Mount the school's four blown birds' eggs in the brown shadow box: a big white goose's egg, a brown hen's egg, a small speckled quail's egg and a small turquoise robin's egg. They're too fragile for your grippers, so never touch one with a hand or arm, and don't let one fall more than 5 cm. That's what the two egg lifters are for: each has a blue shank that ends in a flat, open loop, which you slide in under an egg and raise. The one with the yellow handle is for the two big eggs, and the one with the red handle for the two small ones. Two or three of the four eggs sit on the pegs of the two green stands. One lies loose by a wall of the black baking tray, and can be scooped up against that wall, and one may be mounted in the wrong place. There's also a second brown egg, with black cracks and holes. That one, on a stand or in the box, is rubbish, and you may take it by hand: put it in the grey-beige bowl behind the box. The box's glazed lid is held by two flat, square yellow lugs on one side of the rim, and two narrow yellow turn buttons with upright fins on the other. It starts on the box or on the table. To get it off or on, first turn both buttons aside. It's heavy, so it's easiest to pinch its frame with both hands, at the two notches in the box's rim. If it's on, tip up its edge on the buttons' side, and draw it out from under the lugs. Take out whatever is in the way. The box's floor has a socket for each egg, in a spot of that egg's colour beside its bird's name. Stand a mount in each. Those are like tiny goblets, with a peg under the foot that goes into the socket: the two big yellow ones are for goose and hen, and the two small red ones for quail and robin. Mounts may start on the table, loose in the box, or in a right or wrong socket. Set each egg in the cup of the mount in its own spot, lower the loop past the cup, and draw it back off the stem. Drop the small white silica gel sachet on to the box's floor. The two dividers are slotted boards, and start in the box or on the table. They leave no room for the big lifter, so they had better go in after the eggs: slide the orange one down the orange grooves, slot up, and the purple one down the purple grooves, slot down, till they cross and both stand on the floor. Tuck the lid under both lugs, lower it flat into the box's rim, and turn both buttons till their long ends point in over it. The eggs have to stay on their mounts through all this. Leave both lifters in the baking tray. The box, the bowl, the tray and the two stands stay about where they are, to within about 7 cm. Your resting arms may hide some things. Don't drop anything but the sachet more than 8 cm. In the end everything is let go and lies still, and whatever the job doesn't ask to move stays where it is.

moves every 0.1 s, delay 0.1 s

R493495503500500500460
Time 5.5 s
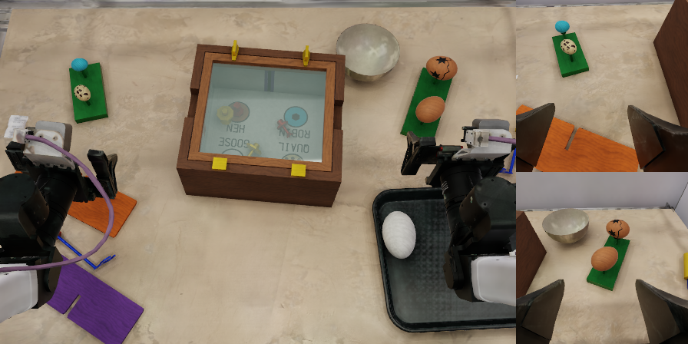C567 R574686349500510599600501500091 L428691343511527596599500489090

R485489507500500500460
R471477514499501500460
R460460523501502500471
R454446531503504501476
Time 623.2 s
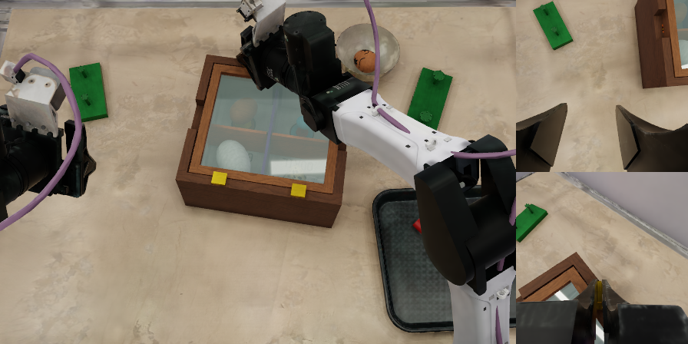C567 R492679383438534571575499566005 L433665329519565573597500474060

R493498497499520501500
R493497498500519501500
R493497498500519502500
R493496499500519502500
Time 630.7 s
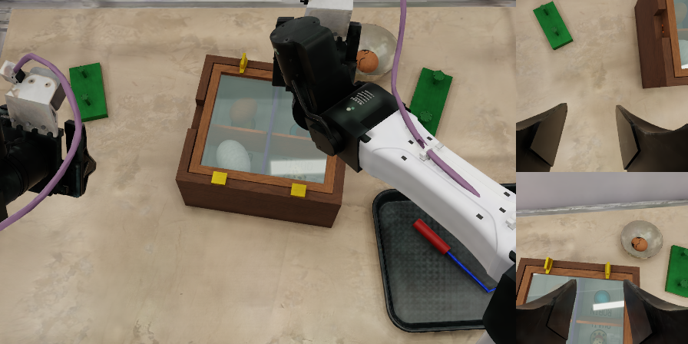C567 R521657366505544590600501494059 L433665329519565573597500474060

R544494469495494498500
R544496468495493497500
R543500467494493496500
R543501466493493496500
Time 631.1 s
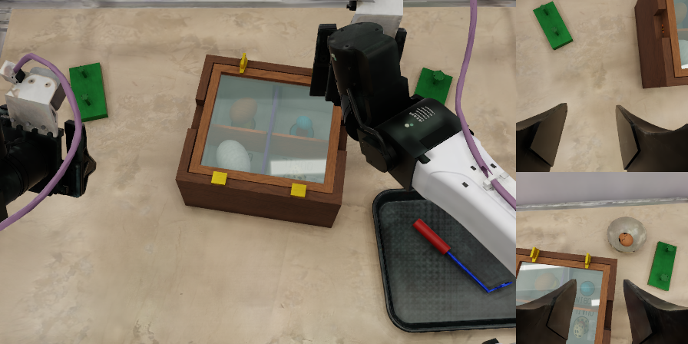C567 R533653359501545589600502498059 L433665329519565573597500474060

R542501466493493496500
R541503466493493496500
R542505464492492496500
R541506463492492496500
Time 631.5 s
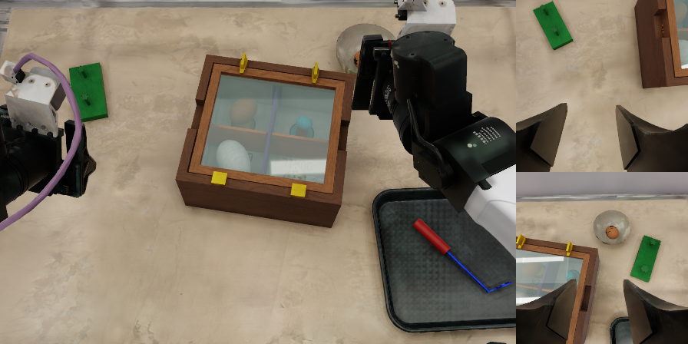C567 R545650352498548588600502501059 L433665329519565573597500474060

R539507464492492496500
R535509465492492496500
R530510468492492496500
R525512472492492497500
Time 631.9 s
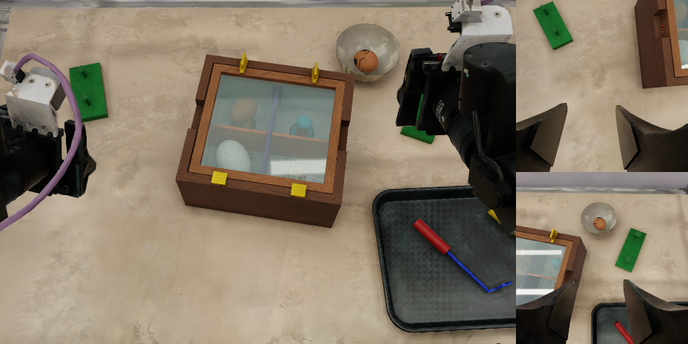C567 R557647344495550586600502505059 L433665329519565573597500474060

R520513475492493497500
R515513477493493497500
R510514480494494497500
R509512482495495498500
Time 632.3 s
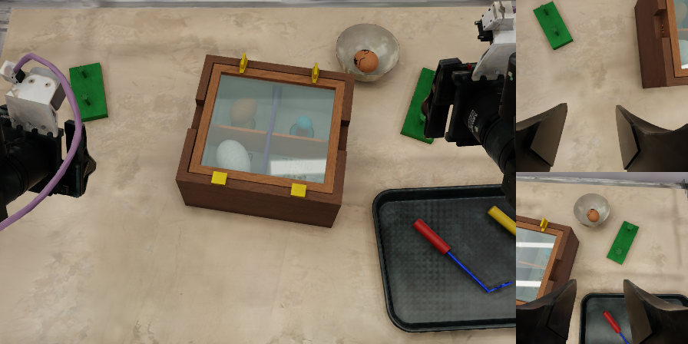C567 R564647340493553584600501508059 L433665329519565573597500474060

R509512484495496498500
R510511484495497498500
R510510484496497498500
R510508484496497498500
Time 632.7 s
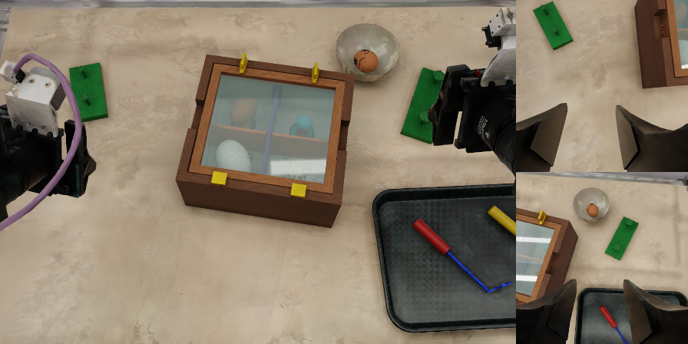C567 R566648338491555583599501510059 L433665329519565573597500474060

R509507485497497498500
R507508487497497498500
R504509489497497499500
R503508490497498499500
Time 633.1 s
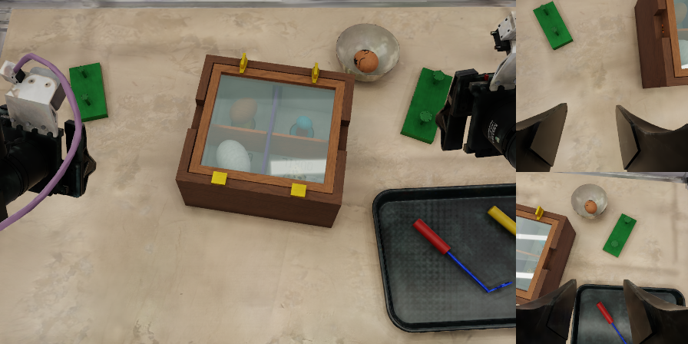C567 R568648336490556582599500511059 L433665329519565573597500474060

R503508491498498499500
R502508491
R503507492
R502506493
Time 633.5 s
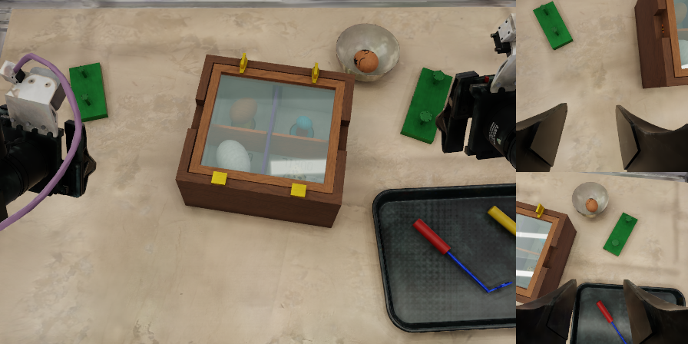C567 R568648335489557582599501513059 L433665329519565573597500474060

R502505495
R501505497
R500504499
hold
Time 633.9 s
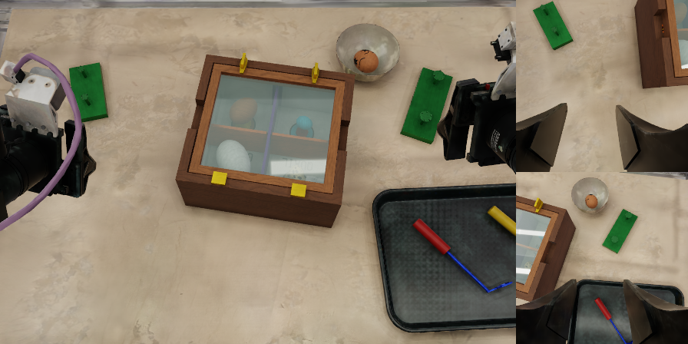C567 R568650334489558581599500514059 L433665329519565573597500474060

hold
hold
hold
hold
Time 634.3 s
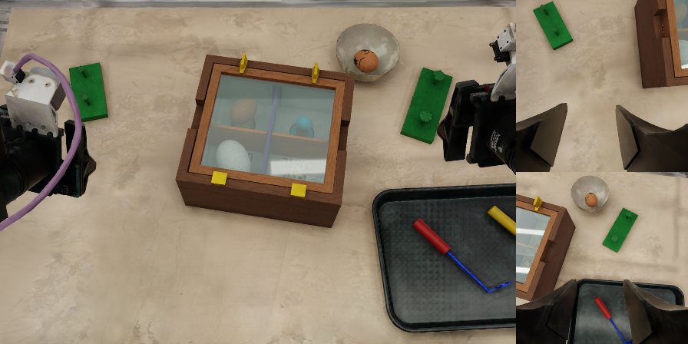C567 R569650334489558581599500514059 L433665329519565573597500474060

hold
hold
hold
hold
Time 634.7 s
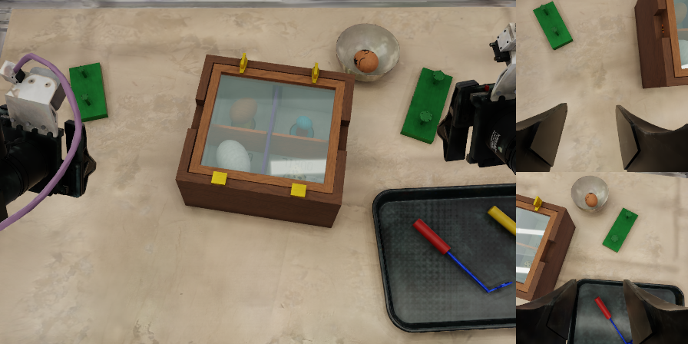C567 R569650334489558581599500514059 L433665329519565573597500474060

hold
hold
hold
hold
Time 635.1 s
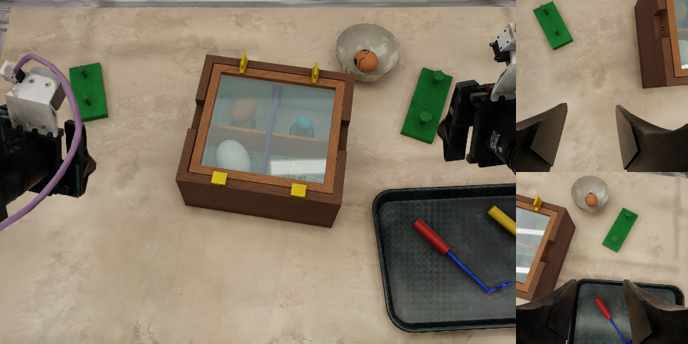C567 R569650334489558581599500514059 L433665329519565573597500474060

done
